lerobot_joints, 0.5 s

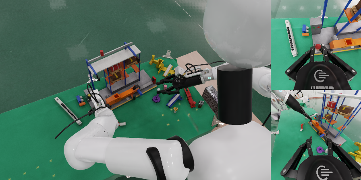R joints 63 -57 -37 30 -56 -68 -24, 490 -73 151, 40 81 -44, 90 -43 4, 52. L joints -72 54 87 -76 -10 -39 9, 574 262 58, 66 -1 -75, -1 -100 1, 24. Camera -133 351 1196, 52 -24 -82, -42 -91 0
{"right_j1.pos": 62.8, "right_j2.pos": -56.9, "right_j3.pos": -36.9, "right_j4.pos": 30.5, "right_j5.pos": -56.4, "right_j6.pos": -68.0, "right_j7.pos": -24.4, "right_grip.pos": 53, "left_j1.pos": -71.8, "left_j2.pos": 53.5, "left_j3.pos": 87.4, "left_j4.pos": -75.9, "left_j5.pos": -10.4, "left_j6.pos": -38.7, "left_j7.pos": 9.4, "left_grip.pos": 24}

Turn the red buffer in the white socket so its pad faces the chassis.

{"right_j1.pos": 62.8, "right_j2.pos": -56.9, "right_j3.pos": -36.9, "right_j4.pos": 30.5, "right_j5.pos": -56.4, "right_j6.pos": -68.0, "right_j7.pos": -24.4, "right_grip.pos": 53, "left_j1.pos": -70.4, "left_j2.pos": 63.5, "left_j3.pos": 82.8, "left_j4.pos": -75.7, "left_j5.pos": -8.0, "left_j6.pos": -57.9, "left_j7.pos": 1.0, "left_grip.pos": 0}
